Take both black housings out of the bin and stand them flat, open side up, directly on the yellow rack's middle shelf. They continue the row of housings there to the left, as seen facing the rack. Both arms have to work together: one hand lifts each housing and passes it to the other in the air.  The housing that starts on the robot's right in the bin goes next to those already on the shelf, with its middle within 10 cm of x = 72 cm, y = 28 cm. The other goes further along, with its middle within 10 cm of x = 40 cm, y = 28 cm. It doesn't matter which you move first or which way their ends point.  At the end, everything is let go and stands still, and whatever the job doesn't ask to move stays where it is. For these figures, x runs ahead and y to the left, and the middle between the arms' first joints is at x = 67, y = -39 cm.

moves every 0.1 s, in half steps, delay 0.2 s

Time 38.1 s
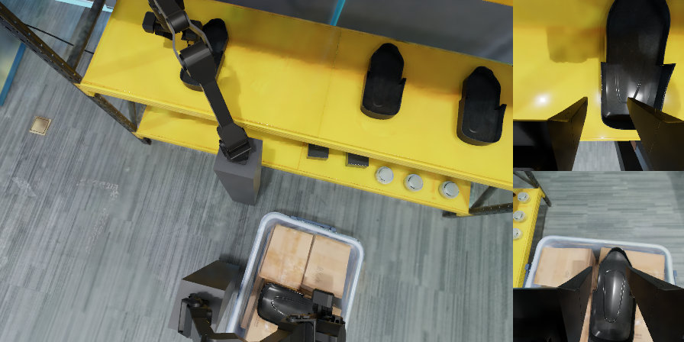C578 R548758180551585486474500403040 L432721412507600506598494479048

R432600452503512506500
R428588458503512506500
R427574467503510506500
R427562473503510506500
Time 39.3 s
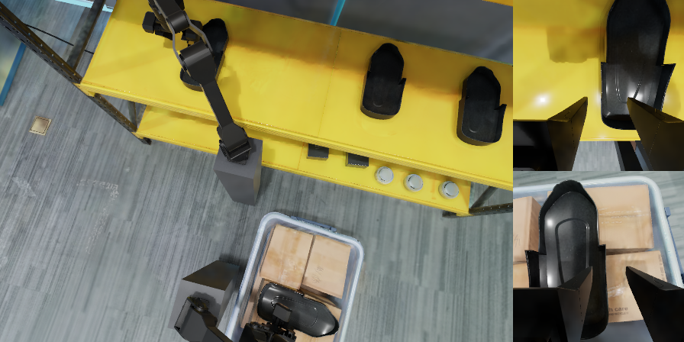C578 R519787167544588481459501409040 L432721412507600506598494479048

R497502503
hold
R499514499
R499526499497498500500
R499530499
R500526500
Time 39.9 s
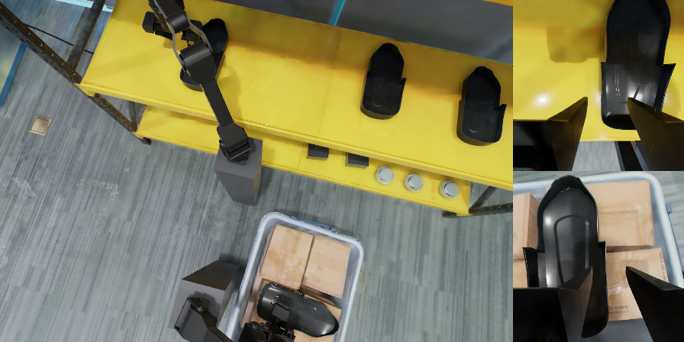C578 R518790168543588482460501409040 L432721412507600506598494479048

R501524499499500499500
R503522497
R500520497497498497500
R500518500
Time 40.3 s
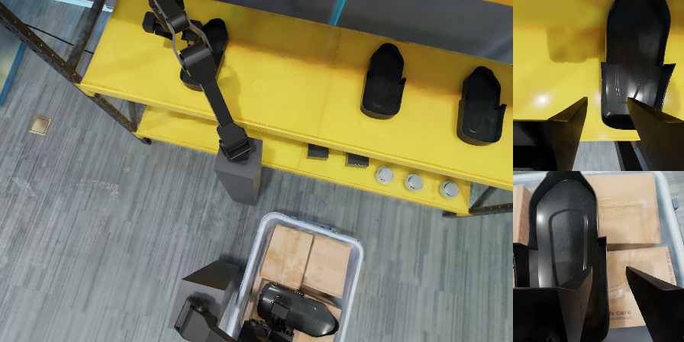C578 R518794168544588481460500408040 L432721412507600506598494479048

R500516500
R501514499
R501514499
R500512500
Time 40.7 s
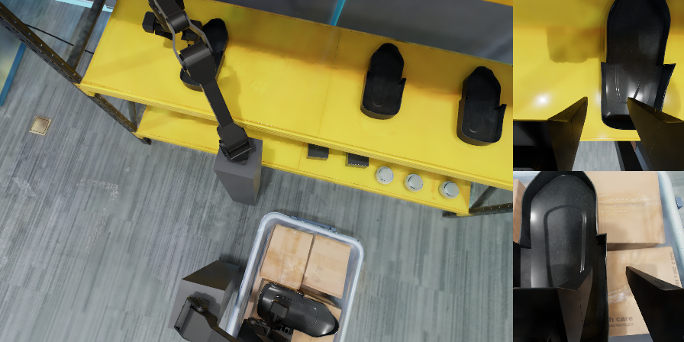C578 R518798167545587480461500408040 L432721412507600506598494479048

R499512501
R500510500
R500510500
R500510500
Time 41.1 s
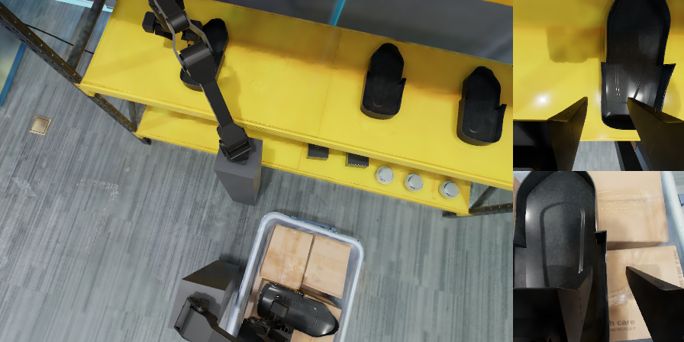C578 R518800167545587480461500408040 L432721412507600506598494479048

R500510500
R503508500
R500510500
R500510500
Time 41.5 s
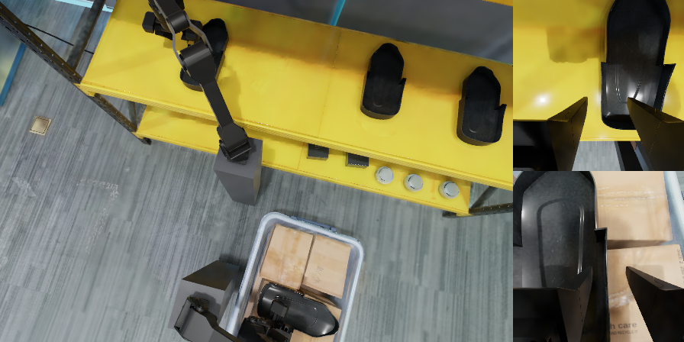C578 R518802167545587480461500408040 L432721412507600506598494479048

R499510501
R500510500
R501510499
R501506499
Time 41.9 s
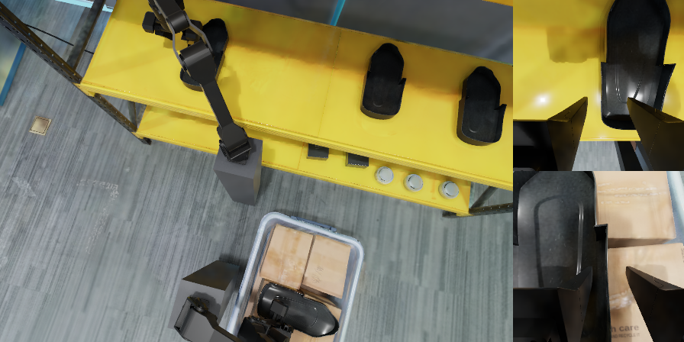C578 R518804167545587480461500408040 L432721412507600506598494479048

hold
hold
hold
hold
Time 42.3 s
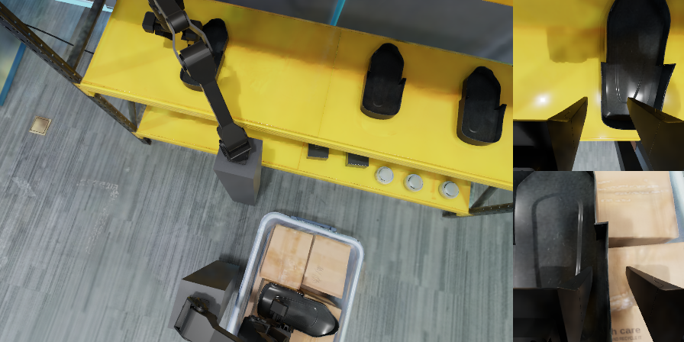C578 R518804167545587480461500408040 L432721412507600506598494479048

R500500500499500499460
R500500500499500499460
R500500500500500500475
hold
hold
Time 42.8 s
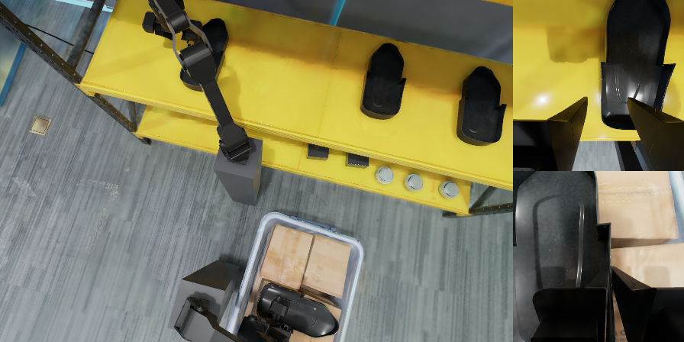C578 R518804167546587480461500408001 L432721412507600506598494479048

hold
hold
R500478500
R497456500
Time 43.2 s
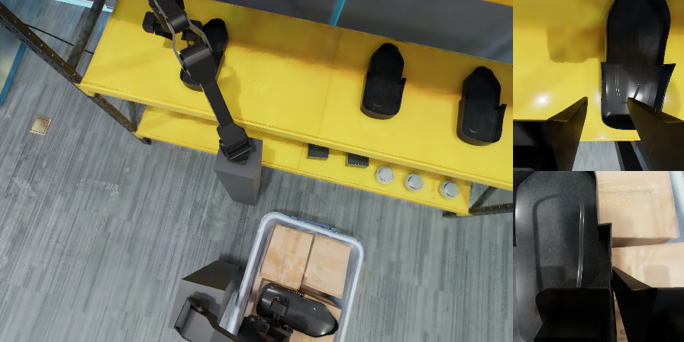C578 R518804167546587480461500408001 L432721412507600506598494479048

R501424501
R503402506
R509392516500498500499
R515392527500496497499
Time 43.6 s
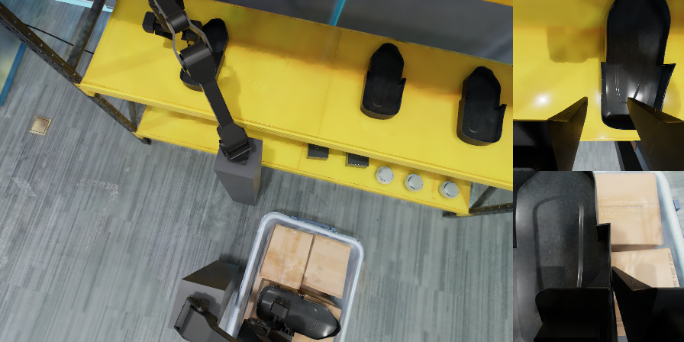C578 R519791167546587480461499408001 L432721412507600506598494479048

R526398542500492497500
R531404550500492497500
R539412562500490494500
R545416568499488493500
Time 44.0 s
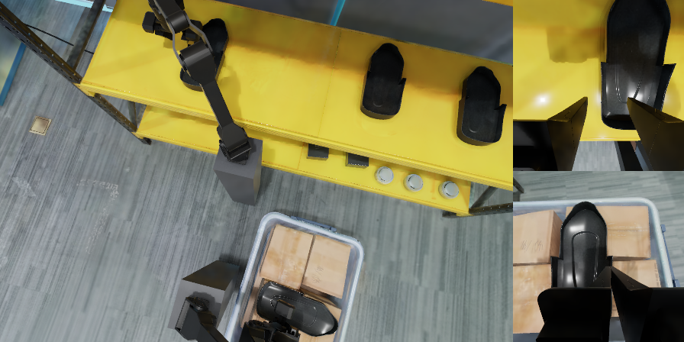C578 R524770174548586482466500406000 L432721412507600506598494479048

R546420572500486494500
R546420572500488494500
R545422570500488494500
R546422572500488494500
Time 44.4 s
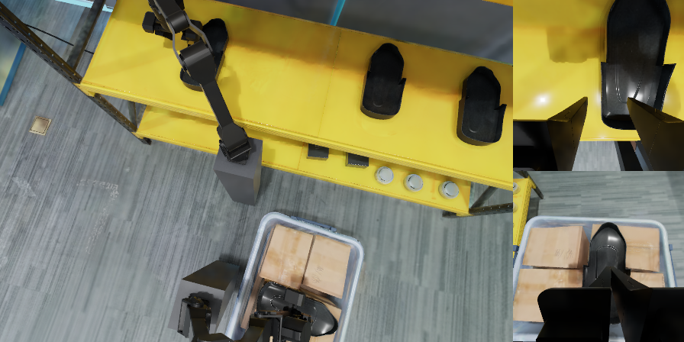C578 R533755188553584486474501403000 L432721412507600506598494479048

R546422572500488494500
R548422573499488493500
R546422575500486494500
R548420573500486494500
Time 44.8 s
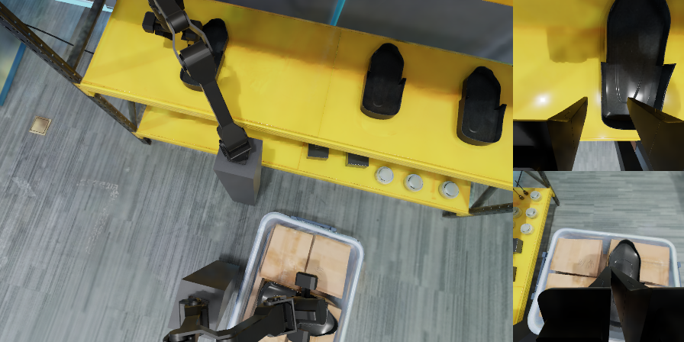C578 R544738203558581491484501401000 L432721412507600506598494479048

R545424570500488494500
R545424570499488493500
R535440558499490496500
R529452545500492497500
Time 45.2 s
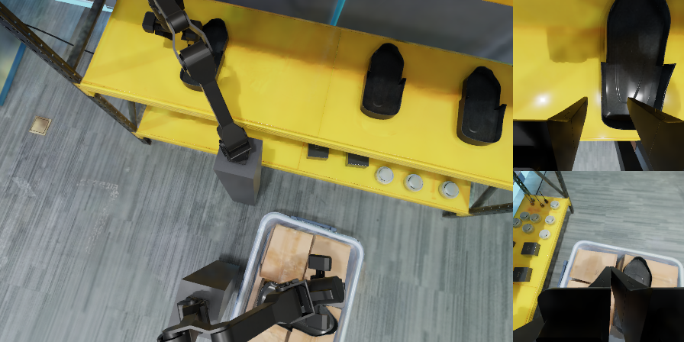C578 R554723217562579497493501400000 L432721412507600506598494479048

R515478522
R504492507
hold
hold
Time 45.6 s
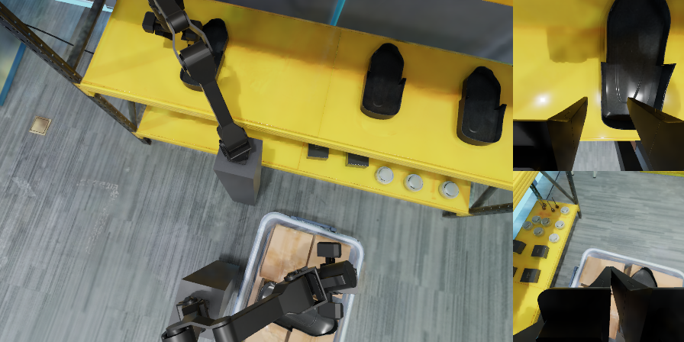C578 R557719221562578498496501400000 L432721412507600506598494479048

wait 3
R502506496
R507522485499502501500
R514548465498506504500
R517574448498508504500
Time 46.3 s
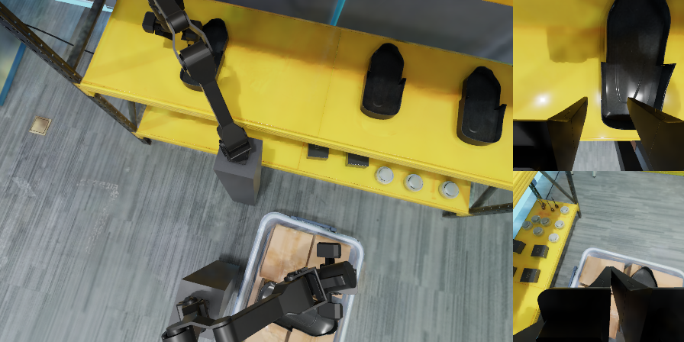C578 R557721220562578498495501400000 L432721412507600506598494479048

R513596430498510507500
R504610417498512507500
R493618405500514508500
R477628398500514508500
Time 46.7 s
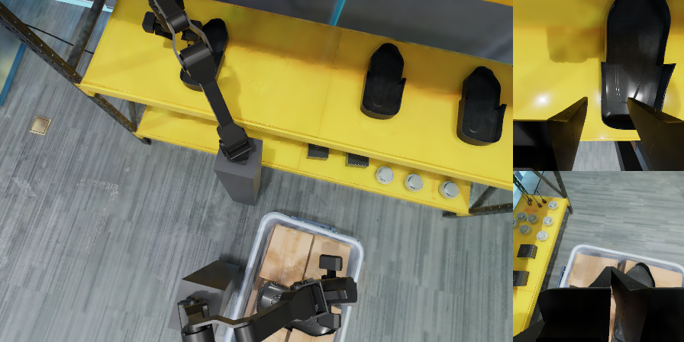C578 R559738207558581493488500401000 L432721412507600506598494479048

R460628394500514508500
R442624398500514508500
R429616402501514510500
R417604413503516509500
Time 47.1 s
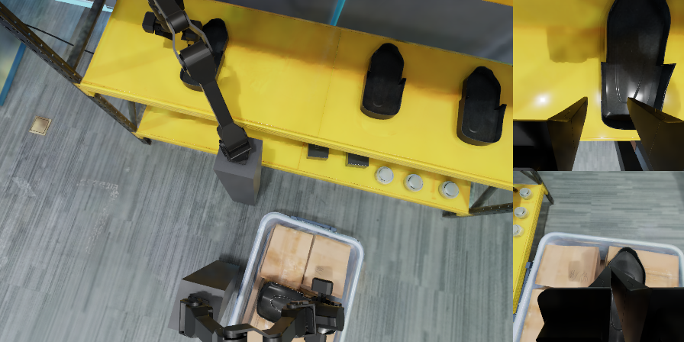C578 R551763187553584488478500403000 L432721412507600506598494479048

R409592427503514509500
R408576441503512506500
R412562454503512506500
R422546467503512503500
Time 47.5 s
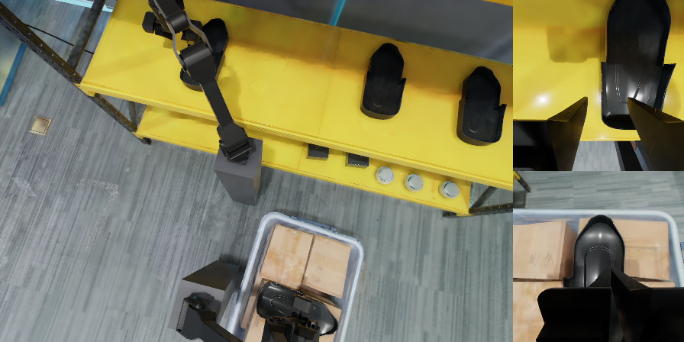C578 R533781173546587484468500405000 L432721412507600506598494479048

R433534478503508503500
R451522486503506503500
R470514492
R489506497
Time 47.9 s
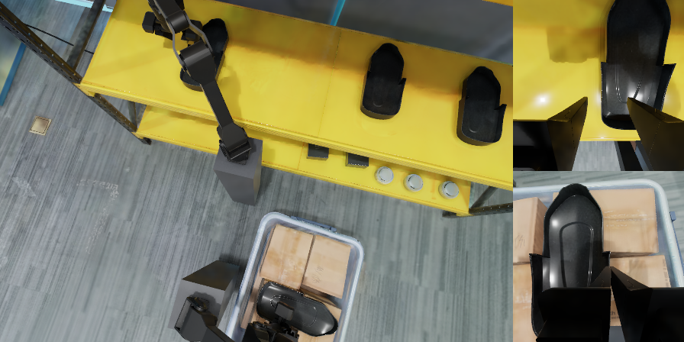C578 R519788168543589483462501408000 L432721412507600506598494479048

hold
hold
hold
hold
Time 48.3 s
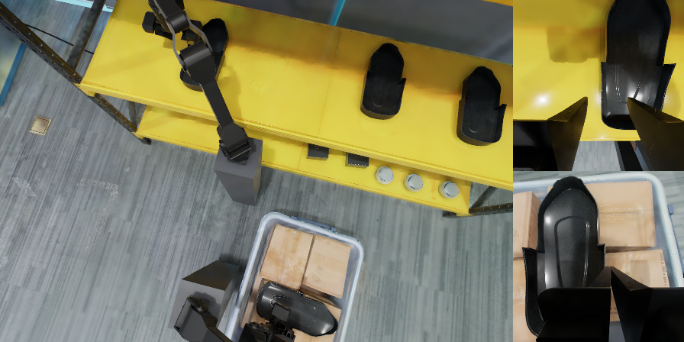C578 R518788168543588483461501408000 L432721412507600506598494479048

R497512500499500499540
R499524501499502499540
R501528499497502497532
R501526499497502497510
R501524499
R501522499
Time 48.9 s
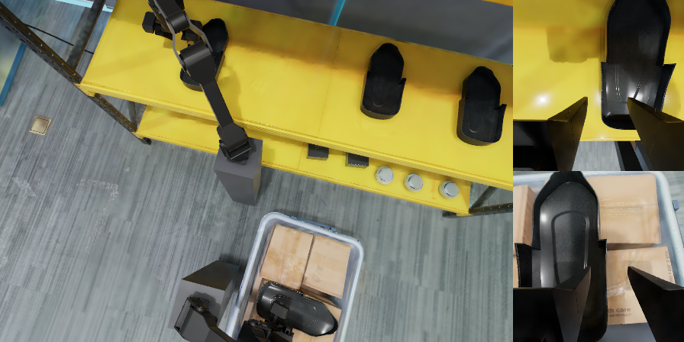C578 R518794168544588482461501408040 L432721412507600506598494479048

R501520499499500499500
R503516497
R503514497497502497500
R501514499
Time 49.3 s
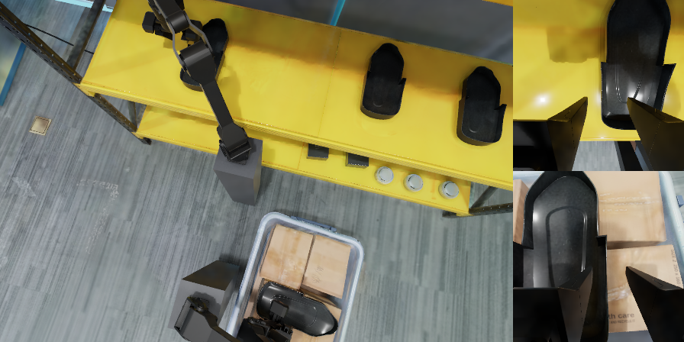C578 R518798168546587481460500408040 L432721412507600506598494479048

R501508499
R500508500
R500510500
R501510499
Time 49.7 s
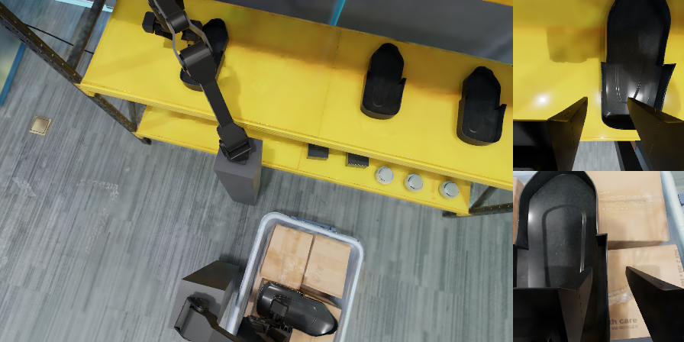C578 R518800168546587480460500408040 L432721412507600506598494479048

R501510499
R501510499
R500510500
R501508499
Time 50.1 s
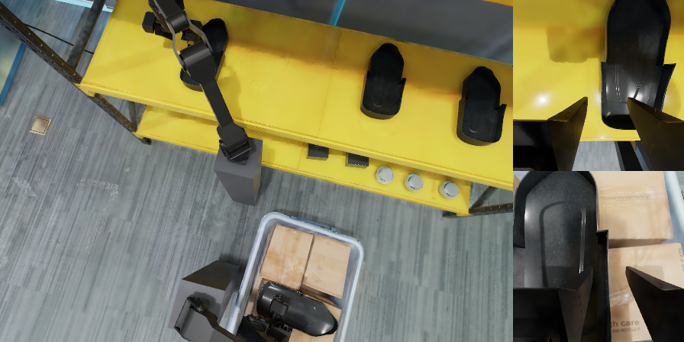C578 R518801168546587480460500408040 L432721412507600506598494479048

R503508497
R499510499
R501508499
R500508500
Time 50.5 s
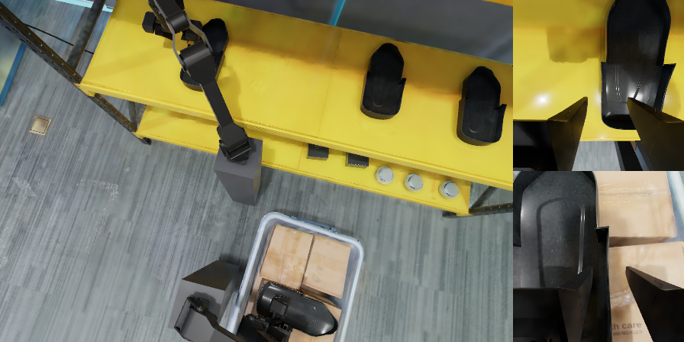C578 R518803168546587480460500408040 L432721412507600506598494479048

R501508499
R503508497
R501506499
hold
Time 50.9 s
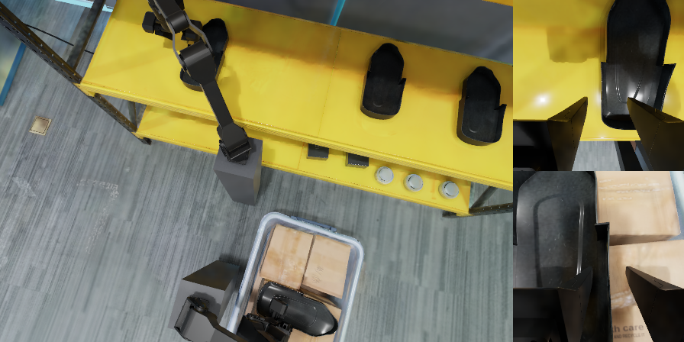C578 R518805168546587480460500408040 L432721412507600506598494479048

hold
hold
hold
R500500500499500501461
R500498500500500500461
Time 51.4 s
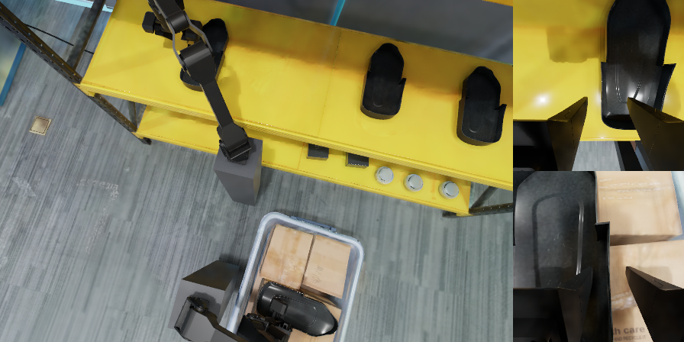C578 R518805168546586480460500408032 L432721412507600506598494479048

R499500499500500500475
hold
hold
hold
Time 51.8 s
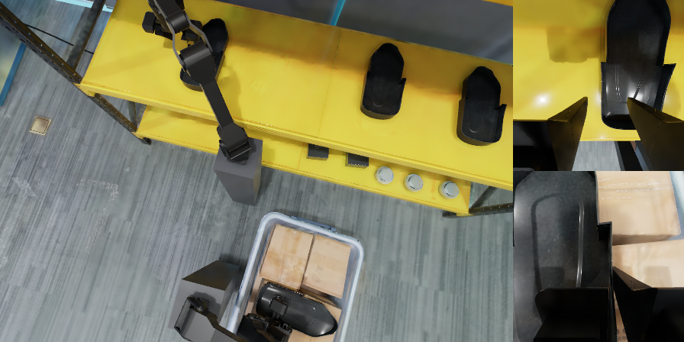C578 R518805168546587479460499409002 L432721412507600506598494479048

hold
R500478500
R500454500
R501424504
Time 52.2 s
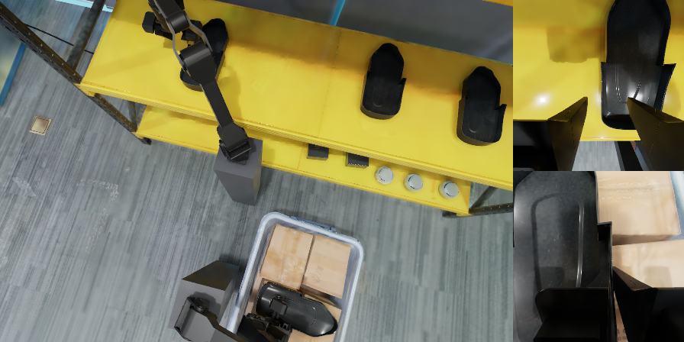C578 R518802168546587479460499409002 L432721412507600506598494479048

R503402506
R508392517500496500499
R515390524500496497499
R524398540500492497499
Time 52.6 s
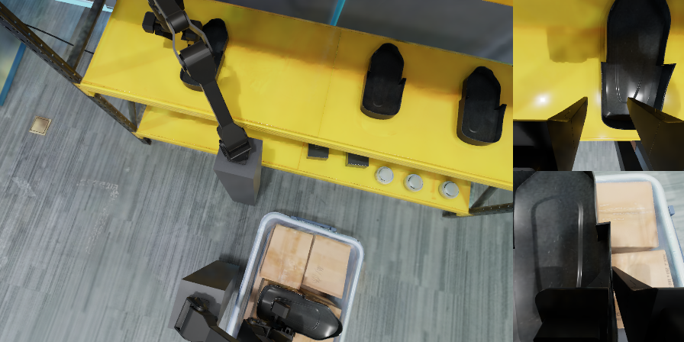C578 R520783170546586480461499408002 L432721412507600506598494479048

R528404550500492497499
R539410562500490494499
R542418568500488494499
R548420571500486494499
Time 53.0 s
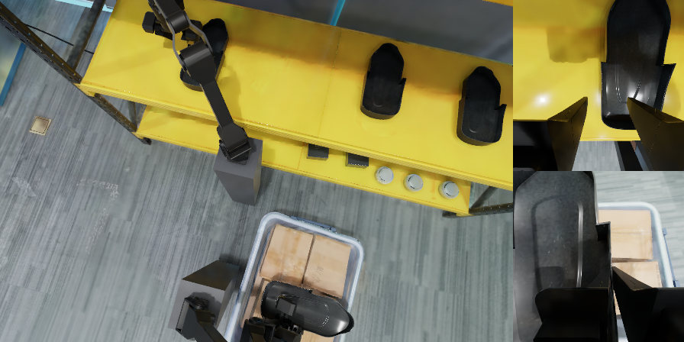C578 R525767178549585483467500406002 L432721412507600506598494479048

R548420571499486493499
R548422571500488494499
R548422571500488494499
R548420571500488494499
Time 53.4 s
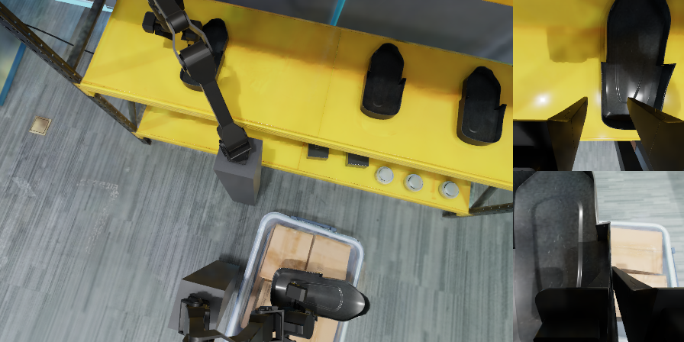C578 R535751192554583487476500403002 L432721412507600506598494479048

R546420572499486493499
R546422572500488494499
R548420571500488494499
R548420571500488494499
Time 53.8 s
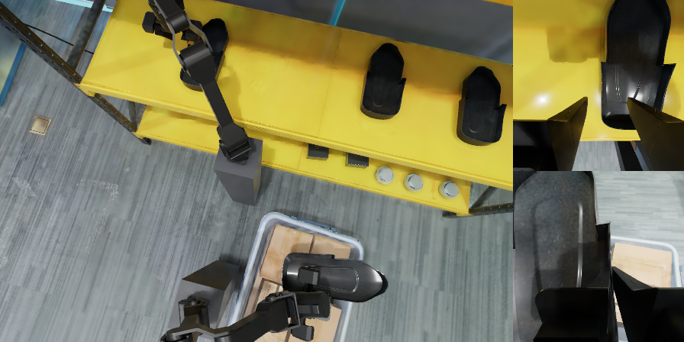C578 R546735207558581492486501401002 L432721412507600506598494479048

R546422572499486493499
R538438558500490494499
R530452543500492497499
R515474522
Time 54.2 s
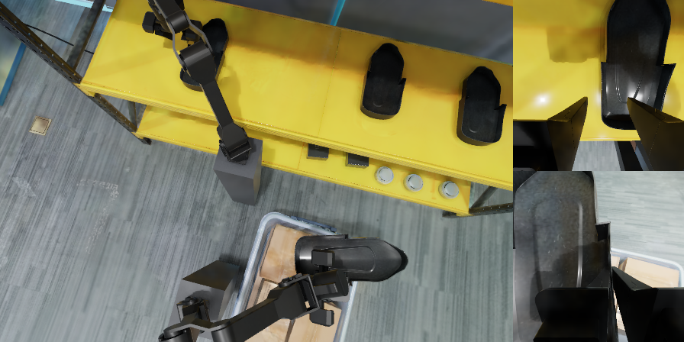C578 R555721220562579497495501400002 L432721412507600506598494479048

R504490507
hold
hold
hold
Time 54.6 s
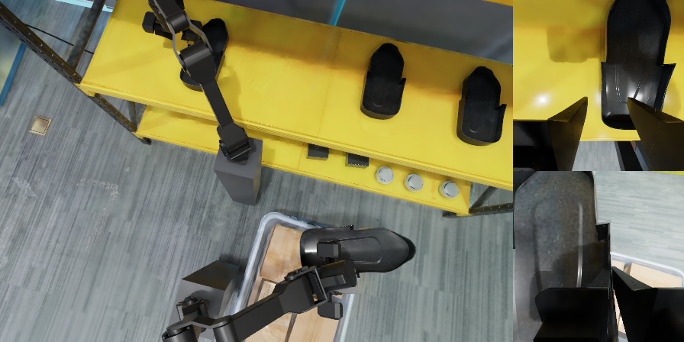C578 R556719221562579498496501400002 L432721412507600506598494479048

hold
L504498502
L515500507499502499500
L529498513500504500500
L549496520500508500500
L564496524500508500500
L580492529500510500500
L597494529497512500500
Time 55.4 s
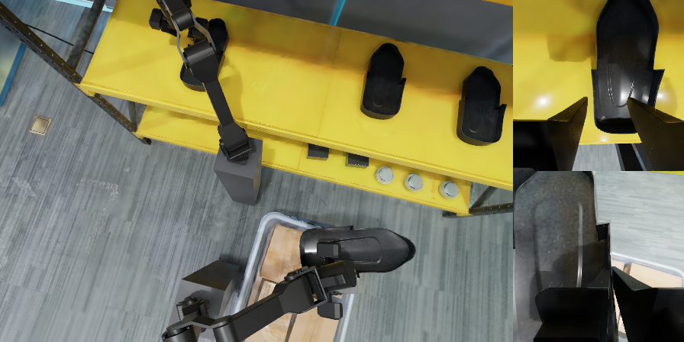C578 R556719221562579498496501400002 L441721416507600505597494475048

L611492530500514500500
L624490526500516500500
L637490519500518500500
L648490511499518501500
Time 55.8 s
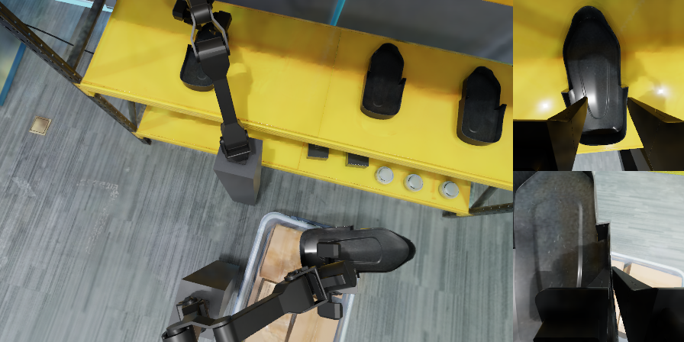C578 R556719221562579498496501400002 L462719422507600504594495466048

L661490501499518501500
L669490489500520500500
L673488473500522500500
L679486457500524500500
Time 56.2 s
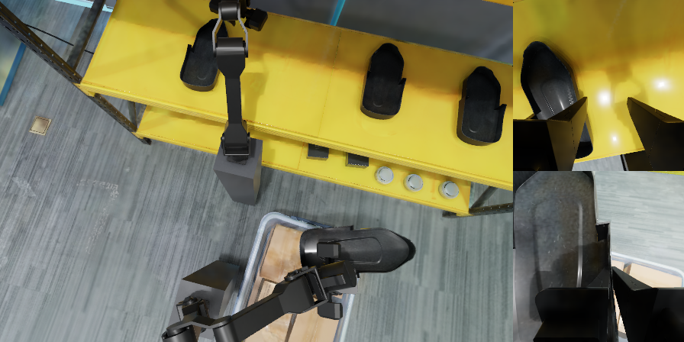C578 R556719221562579498496501400002 L497717422506600502587495452048

L678486441501522501500
L677486423500524500500
L672486405500524500500
L666486387501526499500
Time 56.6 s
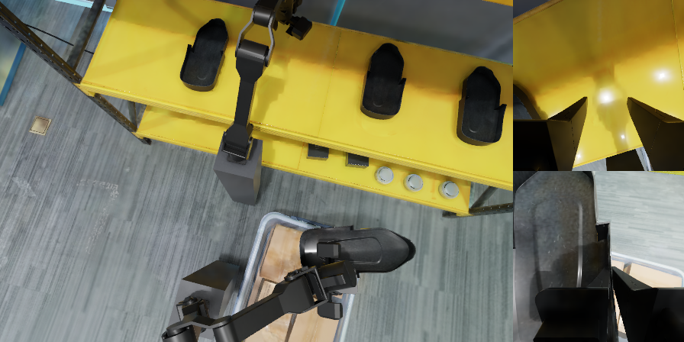C578 R556719221562579498496501400002 L528715412505600501580497440048

L658486373503526500500
L645486357501526499500
L629484345501524499500
L613486332501524499500
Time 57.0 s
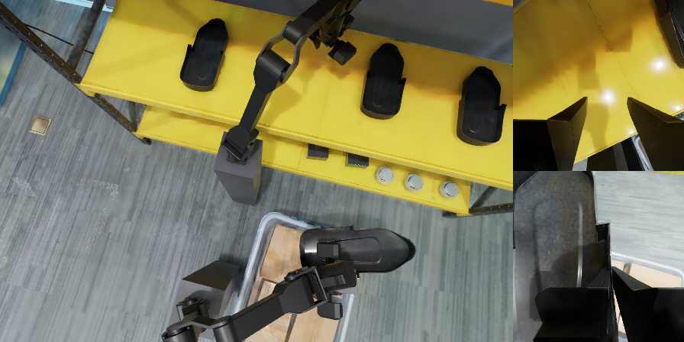C578 R556719221562579498496501400002 L559712387505600502567498426048

L595486324501524499500
L575486318500526497500
L559486315500526497500
L542488314500524497500
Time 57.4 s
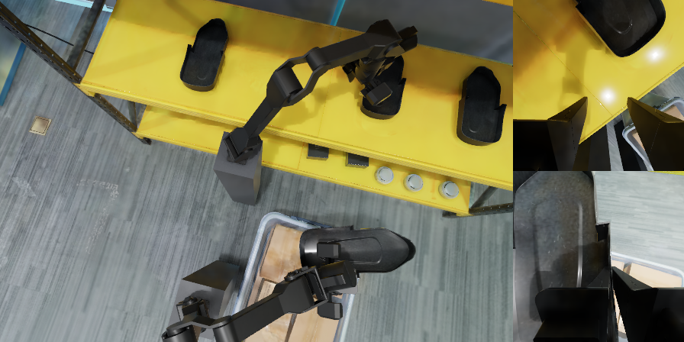C578 R556719221562579498496501400002 L579709353506600502553498415048

L525488320500522497500
L508488319500524497500
L490488330500522497500
L479488338500520497500
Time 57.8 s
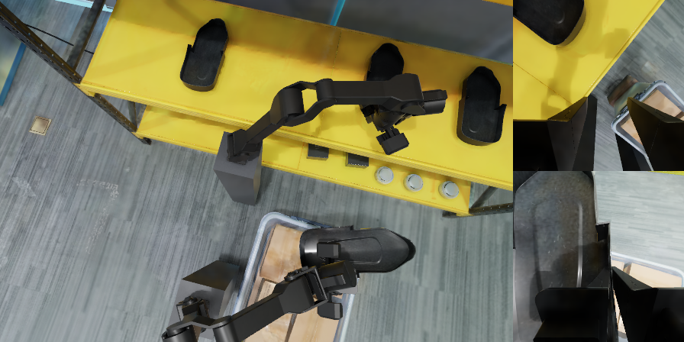C578 R556719221562579498496501400002 L584707313509600502536498407048

L470488349499520496500
L461490360497520497500
L455490374499518499500
L451490387499516499500
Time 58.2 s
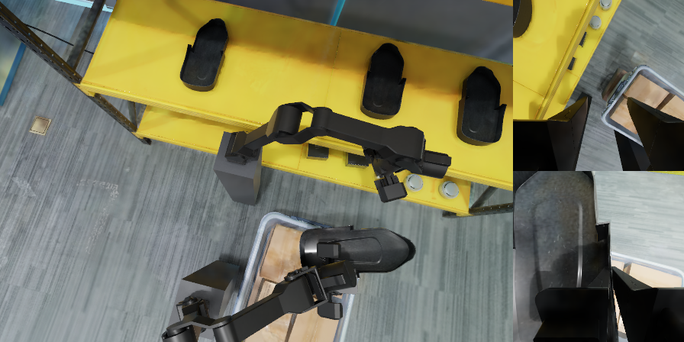C578 R556719221562579498496501400002 L579705287511599500524498403048

L450492401499514499500
L451492414497512497500
L455494430497510497500
L459494442499510499500
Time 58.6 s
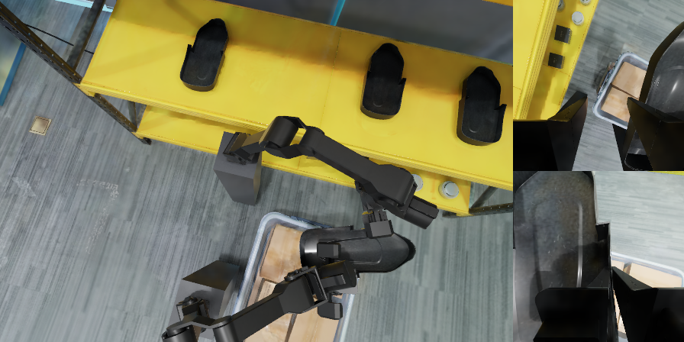C578 R556719221562579498496501400002 L568703265512599498513497401048

L467496457500508500500
L477496467
L488498481
L493500493
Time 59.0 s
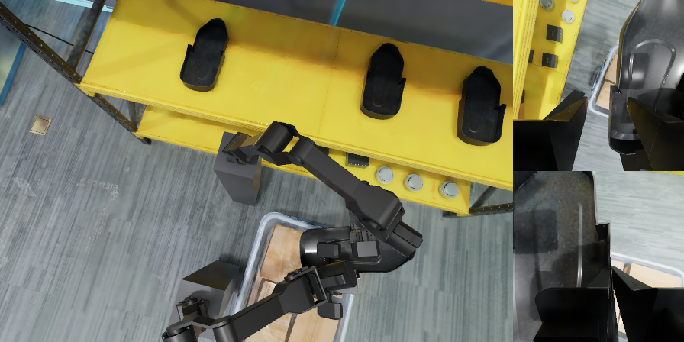C578 R556719221562579498496501400002 L562702258513599497509496400048

hold
hold
hold
hold
